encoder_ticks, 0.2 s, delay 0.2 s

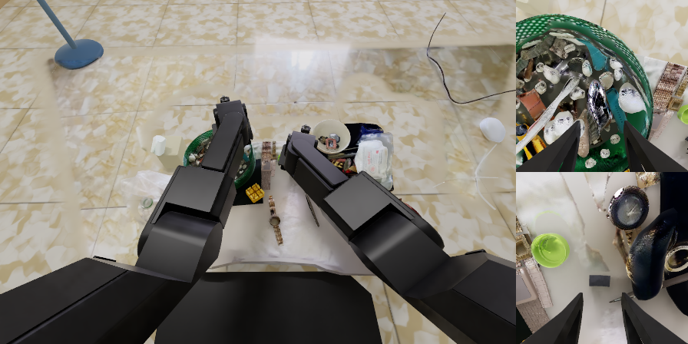R joints -30 -1 37 -53 -29 -46 64, 589 -95 34, 15 -6 -99, -30 -95 1, 38. L joints 31 9 -12 55 -1 29 -75, 638 96 101, 20 5 -98, 25 -97 0, 43. Torso joints 210. Base. Camera 217 23 666, 50 0 -87, -1 -100 0
1712,2041,2469,1448,1715,1523,2773,38,2403,2155,1916,2673,2042,2379,1195,43,210,0,0,2048

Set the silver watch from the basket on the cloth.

1702,2041,2467,1450,1715,1524,2772,38,2403,2153,1911,2673,2048,2385,1195,43,210,0,0,2048
